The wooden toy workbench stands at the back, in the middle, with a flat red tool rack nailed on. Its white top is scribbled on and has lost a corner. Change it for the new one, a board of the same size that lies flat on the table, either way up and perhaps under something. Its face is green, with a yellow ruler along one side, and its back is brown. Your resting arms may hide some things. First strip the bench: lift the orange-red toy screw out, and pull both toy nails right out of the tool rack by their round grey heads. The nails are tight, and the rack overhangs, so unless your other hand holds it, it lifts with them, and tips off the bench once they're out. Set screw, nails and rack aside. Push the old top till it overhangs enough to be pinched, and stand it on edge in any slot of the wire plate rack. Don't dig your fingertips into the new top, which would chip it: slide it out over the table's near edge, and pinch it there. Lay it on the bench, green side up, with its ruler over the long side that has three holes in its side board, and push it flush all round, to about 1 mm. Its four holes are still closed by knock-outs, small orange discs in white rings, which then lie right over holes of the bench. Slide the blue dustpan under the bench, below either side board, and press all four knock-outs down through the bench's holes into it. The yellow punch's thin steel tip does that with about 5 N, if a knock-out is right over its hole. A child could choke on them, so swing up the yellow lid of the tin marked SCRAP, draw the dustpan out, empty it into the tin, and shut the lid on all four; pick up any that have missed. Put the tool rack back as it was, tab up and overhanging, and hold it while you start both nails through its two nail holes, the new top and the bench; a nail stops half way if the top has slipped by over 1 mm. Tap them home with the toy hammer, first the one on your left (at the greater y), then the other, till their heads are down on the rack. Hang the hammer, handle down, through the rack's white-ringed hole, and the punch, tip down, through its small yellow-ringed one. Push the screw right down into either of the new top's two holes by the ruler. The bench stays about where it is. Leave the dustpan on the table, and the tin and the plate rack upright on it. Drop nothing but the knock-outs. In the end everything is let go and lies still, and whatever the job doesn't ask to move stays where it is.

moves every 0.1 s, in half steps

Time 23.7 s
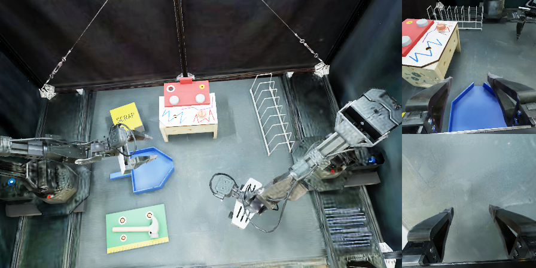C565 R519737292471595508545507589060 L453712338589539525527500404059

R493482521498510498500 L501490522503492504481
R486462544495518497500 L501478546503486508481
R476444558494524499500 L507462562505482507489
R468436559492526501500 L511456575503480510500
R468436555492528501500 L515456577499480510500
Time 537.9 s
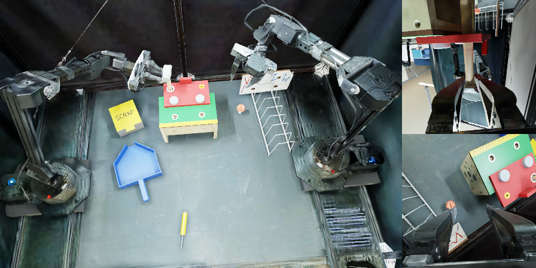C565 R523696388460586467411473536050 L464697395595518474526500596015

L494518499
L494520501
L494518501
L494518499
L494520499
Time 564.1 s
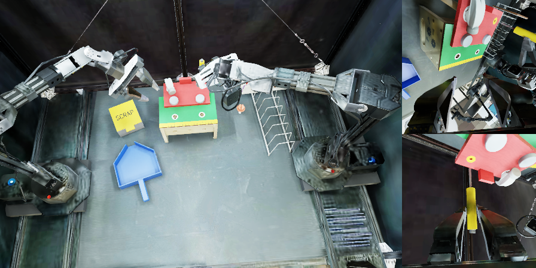C565 R492687398461571558417500444015 L453690374571570490568437539044

R495516497
R495514495
R495516495
R495518495
R495518495
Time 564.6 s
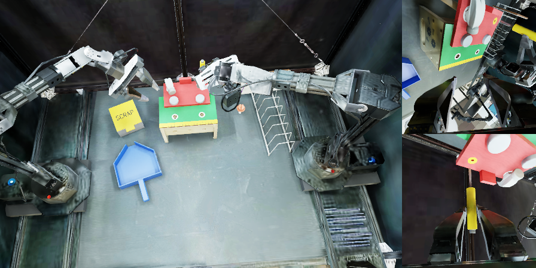C565 R493689399460570559417500444015 L453690374571570490568437539044

R495516495
R495512495
R495512493
R495512493
R495512495
R495510495
R495510495
R495510493
R495510495
R495510495
R495510495
R495510495
R495510493
R495510495
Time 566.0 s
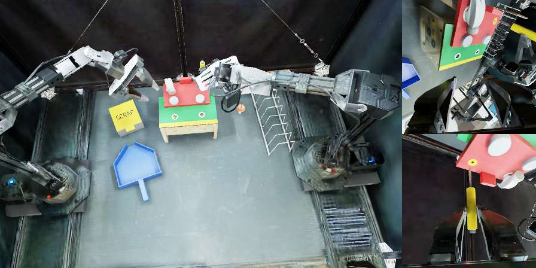C565 R493690399460570559417500444015 L453690374571570490568437539044

R495508495
R495506495
R495504495
R495504495
R497504494
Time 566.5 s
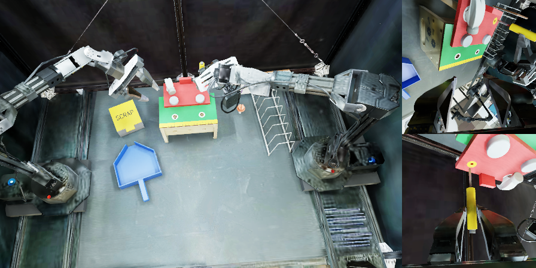C565 R492691398461570559417501444015 L453690374571570490568437539044

R497502496
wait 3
R498504498
R497504494
R497502494
R499500496
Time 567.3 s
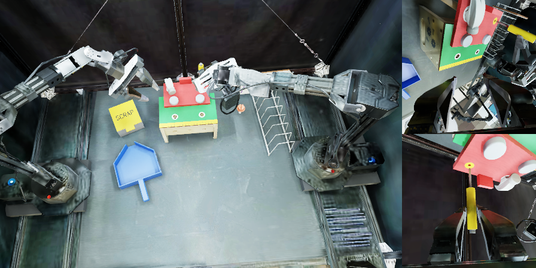C565 R491691397460570559418501443015 L453690374571570490568437539044

hold
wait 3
R500506500
R498512500500498498490
R498510502
R498512500
